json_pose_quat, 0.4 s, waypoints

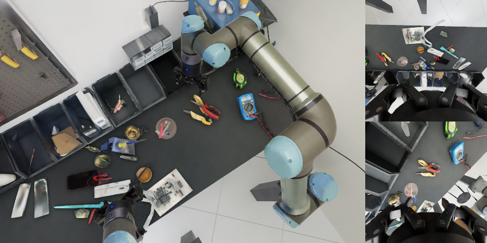R 604 -60 287, -33 20 -92, -80 -57 16, 88. L 379 360 432, 48 -2 -87, -1 100 -2, 87. Camera 259 194 1305, 24 -15 -96, -53 -85 0
{"right": {"position": [0.604, -0.060, 0.287], "rotation": [0.011, -0.864, 0.463, 0.196], "gripper": 0.088}, "left": {"position": [0.379, 0.360, 0.432], "rotation": [0.250, -0.005, 0.968, -0.010], "gripper": 0.087}}

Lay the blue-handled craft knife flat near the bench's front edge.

{"right": {"position": [0.586, 0.062, 0.194], "rotation": [-0.029, -0.939, 0.225, 0.258]}}
